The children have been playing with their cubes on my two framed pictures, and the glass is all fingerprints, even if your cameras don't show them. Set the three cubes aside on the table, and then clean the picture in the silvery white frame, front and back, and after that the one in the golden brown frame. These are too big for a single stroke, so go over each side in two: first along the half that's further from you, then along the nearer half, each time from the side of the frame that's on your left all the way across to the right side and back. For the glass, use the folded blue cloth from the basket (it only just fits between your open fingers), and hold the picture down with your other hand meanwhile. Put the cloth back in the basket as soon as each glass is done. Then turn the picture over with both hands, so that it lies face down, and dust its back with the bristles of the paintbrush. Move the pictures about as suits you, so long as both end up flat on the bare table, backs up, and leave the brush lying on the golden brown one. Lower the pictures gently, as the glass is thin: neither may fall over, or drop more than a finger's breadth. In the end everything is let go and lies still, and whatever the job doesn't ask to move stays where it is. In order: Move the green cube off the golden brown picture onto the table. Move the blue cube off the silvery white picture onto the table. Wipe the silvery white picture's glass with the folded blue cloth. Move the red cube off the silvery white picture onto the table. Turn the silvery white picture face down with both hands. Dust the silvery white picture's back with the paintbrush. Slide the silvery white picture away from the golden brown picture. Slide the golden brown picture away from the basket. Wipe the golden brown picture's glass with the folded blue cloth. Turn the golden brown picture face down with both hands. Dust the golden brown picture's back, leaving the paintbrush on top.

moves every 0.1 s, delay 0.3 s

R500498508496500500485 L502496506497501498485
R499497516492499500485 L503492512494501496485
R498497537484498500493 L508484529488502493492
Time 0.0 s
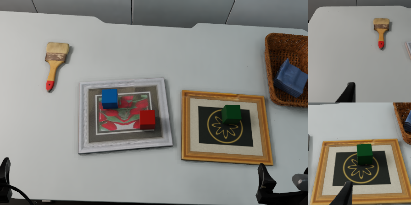C565 R583645278505553585600503492100 L421640277492551586600505506100

R498496555479497500500 L513478544484502491500
R496507570476497500500 L520480558483502490500
R495518577476496500500 L525485565483502491500
R494536577476497500500 L535498571482501491500
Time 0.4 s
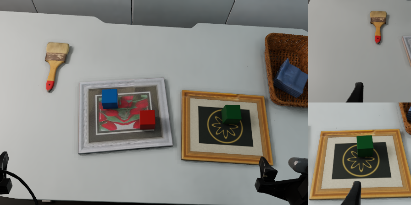C565 R582646287504569573600502492086 L423637284497563578600501504086

R495548576476497499500 L543508575481500493500
R494560567478497499500 L547521574482499496500
R493566559480497500500 L550530571483499497500
R494562544483497500500 L553541563484499498500
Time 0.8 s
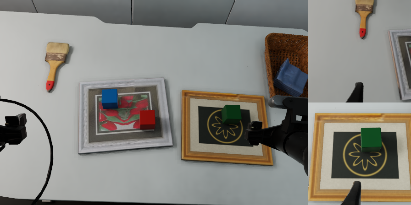C565 R581657311502588547600500495086 L433636306504579561600493502086

R495555534487497500500 L554549557485499499500
R496538523492498500500 L555556548486499501500
R496525516495498500500 L555561541487499502500
R497511511 L552564532489499502500
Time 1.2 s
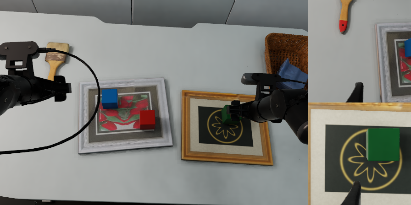C565 R579678325501597525600500497086 L447647325505590543600493505086

R498504507 L550566526490499503500
R498500506 L542558518492500503500
R498499505 L535551512494500502500
R498499505 L524535508496500501500
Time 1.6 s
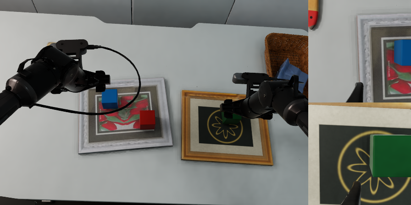C565 R579687329501598518600499498086 L464669337501596527600497506086

R498499505 L517523506
R499499504 L511511505
R499499502 L507504504
L505501503
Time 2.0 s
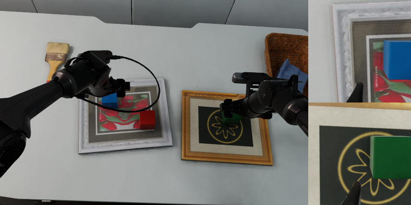C565 R579687329501598518600499499086 L474685340498598519600501506086

L504500503
L504500503
L504500503
L504500502
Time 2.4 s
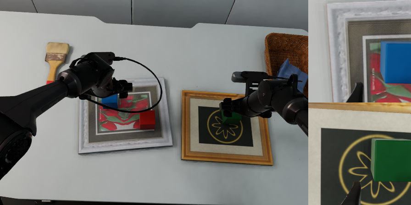C565 R578687330501598519600500499086 L475687340498598518600501507086

L502500501
hold
hold
hold
R500506502 L502506501
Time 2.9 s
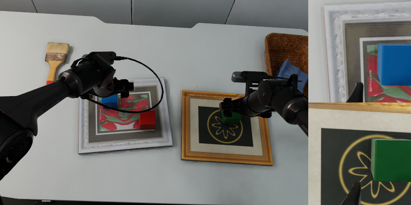C565 R578687330501598519600500499086 L476687341498598519600500507086

R501512503 L503512501
R501525506 L504525504500501500500
R501536507501500500500 L505535505500502500500
R502541506 L502540505
R502541504 L499540505
R503531502 L497530503
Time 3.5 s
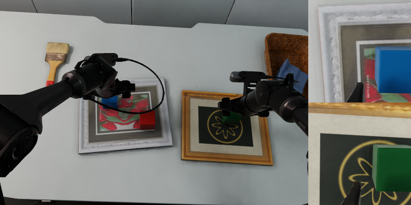C565 R578692333500598520600500500086 L477693343499598520600500506086

R503522500 L496522502
R504513498 L496512500
R504507496 L495506499
R504505495 L495503498
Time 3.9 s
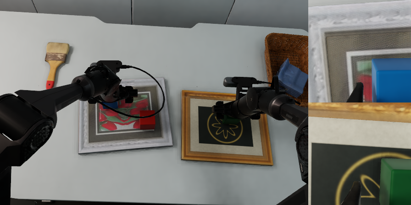C565 R577703335499598521600501500086 L479703344500598520600500504086

R504504494 L495502498
R504504494 L495502498
R504504494 L495502498
R504503495 L495502498
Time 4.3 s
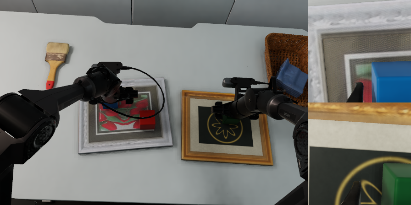C565 R577704335499598521600501500086 L479704344500598520600500504086

R503502497 L496502498
R502501498 L498501499
hold
hold
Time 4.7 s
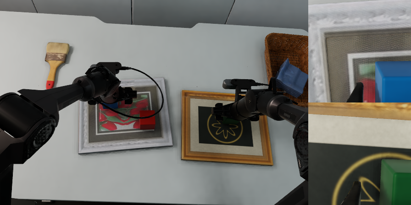C565 R578704334500598520600500500086 L478705344499598520600500504086

hold
R500500501500500500460 L500499500500500500460
R500500500500500500460 L501499500500500500460
R500500500500500500460 L500499500500500500460
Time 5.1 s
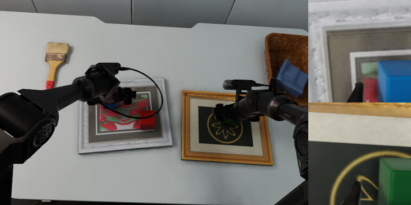C565 R578705334500598520600500500086 L477705344499598519600500505086

R500500501500500500460 L500499500500500500460
R500500501500500500460 L500499500500500500460
R500500500500500500460 L501500500500500500460
R500500500500500500460 L501499500500500500460
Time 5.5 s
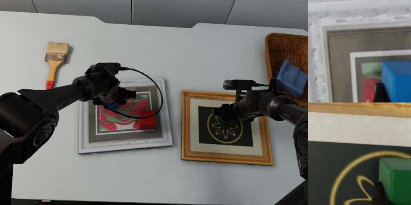C565 R578705334500598520600500500049 L477705344499598519600500505050

R500500500
hold
R500491500 L500491500
R500482501 L500483500
R499471513 L497473510500502501490
R499463527 L495466522
R497463554 L486469546500507500490
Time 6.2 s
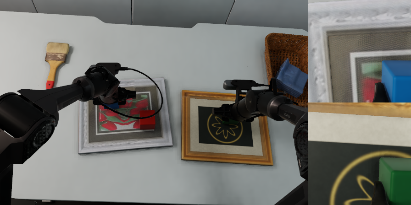C565 R578704334500598520600500500049 L477705344499598519600500505050

R495467573 L476475564500510500490
R493482583500498501490 L463491573499513500490
R492493583 L455503573498515500490
R490510574 L455515560498515500490
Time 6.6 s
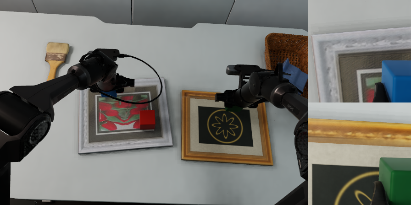C565 R579695345501598520600499499049 L475696354498598520600501501050

R489521567 L458522549499515500490
R490530544499498501490 L472528530499511499490
R490533525 L486531516499508499490
R491524510 L499525506499505499490
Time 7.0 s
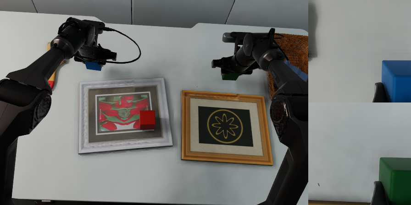C565 R579696374502598521600499499049 L459697378501598520599502487050

R491514507502498501490 L505518504501503498490
R492501508503498501490 L506507505502501498490
R492500506502498501490 L506500506503501498490
R492500503 L505501503
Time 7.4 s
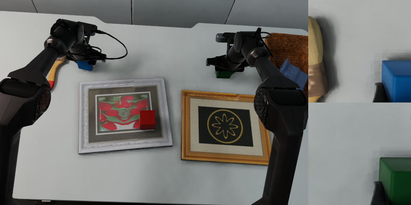C565 R578708381502598518600498499049 L452708382502599516598502480050

R492500502 L504500502
R492500502 L504500502
R492500502 L504500502
R492500502 L504500501
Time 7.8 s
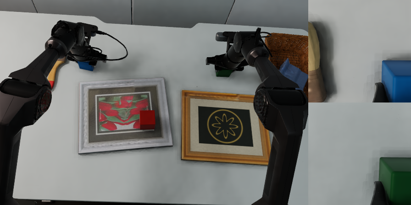C565 R578708382502598519600499500049 L453709383502598518598501479050

R494500501 L503500500
R495500500 L502500500
R497500500
hold
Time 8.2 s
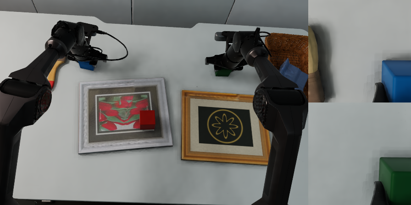C565 R577708383501598519600499501049 L453708384503598519598501479050

hold
hold
hold
hold
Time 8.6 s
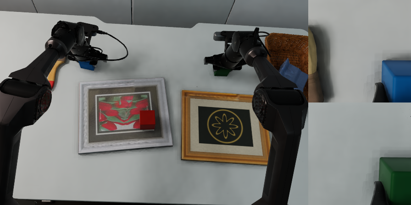C565 R576708383501598520600499501049 L454709384504598519598500479050

R501500499500500500540 L501500500500500500536
R501500499500500500540 L500500500500500500536
R501500500500500500540 L500500500500500500529
R502499500500500500525 L500500500500500500510
R503499500500500500509
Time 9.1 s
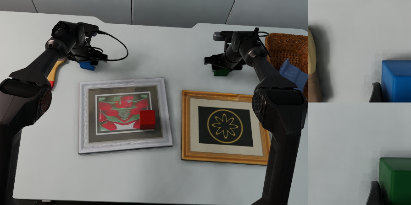C565 R576708383500598520600499501065 L454709384504598519598500479065

R502498500
R503498500
R503499500
R502499500
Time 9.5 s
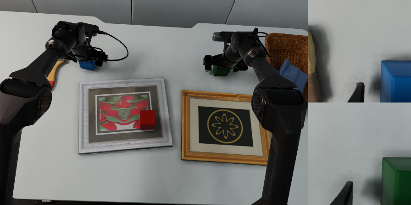C565 R576709383500598519600500502099 L454709384504598519598500479084

R502491500 L500491500
R501483500 L500483500
R501465499 L500464500
R502448500 L501447500
R514445501504503498500 L514445497503508499500
R526451502506506497500 L526452493504515497500
R550463498508511494500 L547468476503529496500
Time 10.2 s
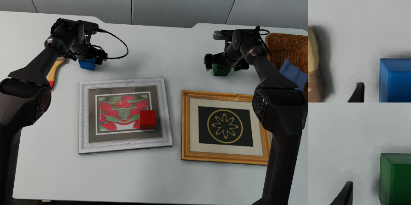C565 R576702382500598518600500502099 L454702384504598519598500479084

R574473493508515490500 L562481460501539496500
R589481487510518488500 L570491445501546496500
R593483484512518487500 L571495438502549495500
R588485479513516487500 L564497431504549494500
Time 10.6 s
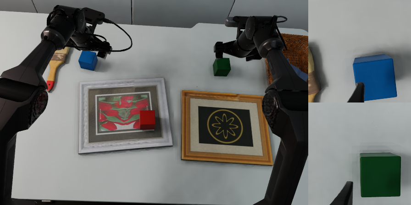C565 R587688382506597525600496494099 L466689378513597520589497454084

R582485475512514488500 L558497427505548493500
R567486475511511489500 L548498426506544493500
R555486477510509491500 L541499427507541493500
R537488484508506493500 L530498437507534494500
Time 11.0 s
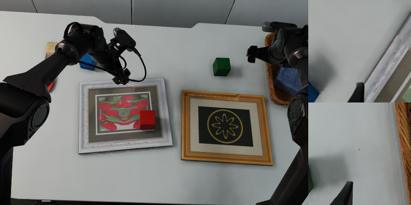C565 R612685376522592532596486476099 L485689359526596510557493418084

R525489490506503495500 L522498446506529495500
R514492496504502497500 L514497463505520496500
R507493499502501498500 L508497475503513497500
R504495500 L504497488502507498500
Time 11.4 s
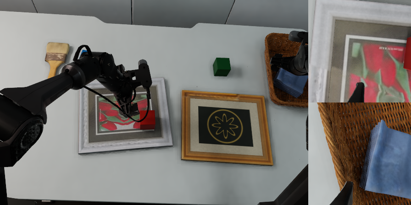C565 R629682368533587537592480465099 L498689335536593501514496401084

R503495500 L502497495501503499500
R503495500 L501497498
R503495500 L500498499
R503496500 L500498499
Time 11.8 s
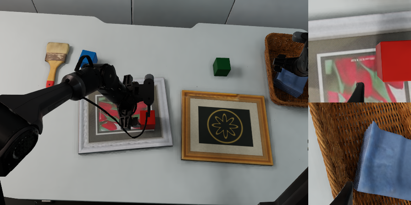C565 R631682367534586538591480465099 L501689327539592499499499400084

R502498500 L500498498
L500499499
hold
hold
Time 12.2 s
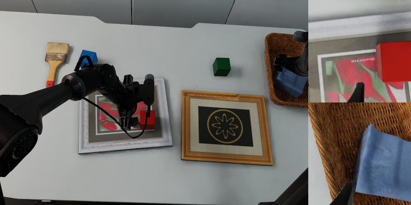C565 R631681367535585539591479464099 L501688327539592499499499400084

hold
R504506505500503500500 L502505498500499500500
R508511509500507500500 L505511497500497500500
R515523516500513500500 L510524497500495500500
R519534520499518501500 L514535497499494500500
R514540514499514501500 L516541499499495501500
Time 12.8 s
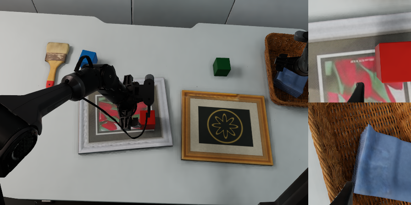C565 R632681368536585539590479462099 L501689327539592499499500400084

R507542506498509501500 L515542500499496501500
R505531499498503500500 L511532501
R506520498 L508523502
R506515498503499505500 L505513503
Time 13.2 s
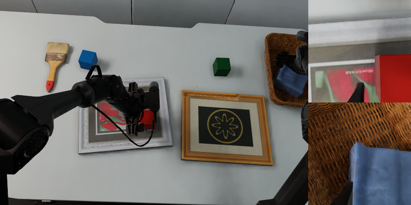C565 R639692372542585532582479447099 L506699325539592501503500400084

R506516497506499510500 L503508503
R505519497508500514500 L502505503
R501520497509500516500 L502504503
R500520498506500511500 L501504503
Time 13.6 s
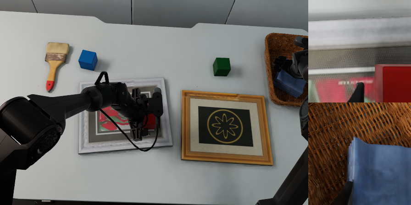C565 R641697372539585535583483447099 L508704325539592501505499400084

R499520498502499506500 L501504503
R498516498 L501502503
R498514497 L501501502
R499511497
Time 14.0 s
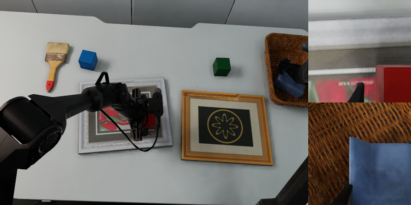C565 R641701372528586543584500445099 L508705325539592501505499400084

R499509497
R499509497
R499508498
R499507498
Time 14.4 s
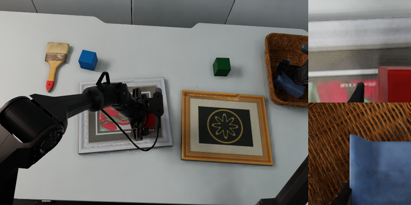C565 R641702372528586542584499446099 L508705326539592502505500400084

R499505498
R499502499
hold
hold
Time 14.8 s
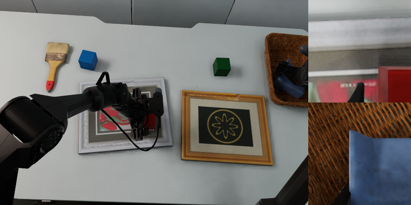C565 R641704372527587542584500446099 L508705326539592502505500400084

L500500500500500500460
L500500500500500500460
L500500500500500500460
L500500500500500500460
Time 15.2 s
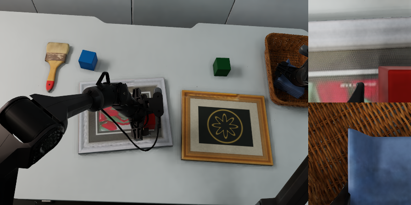C565 R641704372527587541584500446099 L508705326539592502505500400071

L500500500499500500460
L500500500500500500460
L500500500500500500460
hold
